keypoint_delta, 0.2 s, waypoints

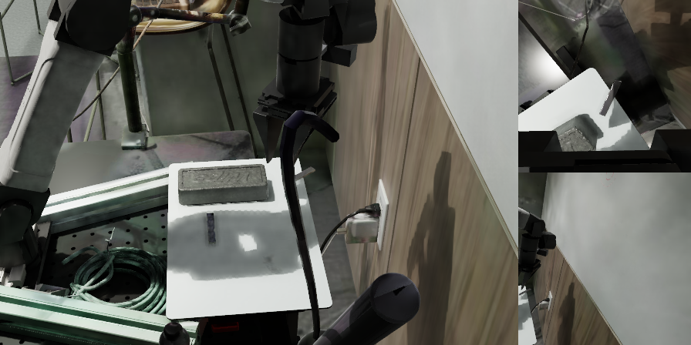R 29 551 709, -2 100 -1, 89 1 -46, 31. Camera 674, 0 63 78, 100 0 0

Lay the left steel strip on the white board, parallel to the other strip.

R522523531515501512489500492
